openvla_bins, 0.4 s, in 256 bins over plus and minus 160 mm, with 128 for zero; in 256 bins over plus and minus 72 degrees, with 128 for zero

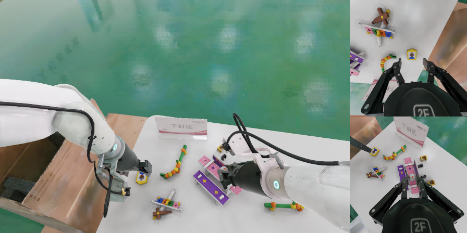R 148 162 627, -20 17 96, 88 -39 25, 25. L -127 194 713, 12 50 86, -99 3 13, 69. Camera 719, -12 -64 -76

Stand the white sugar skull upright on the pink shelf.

129 132 145 130 126 124 12 128 128 128 128 128 128 180
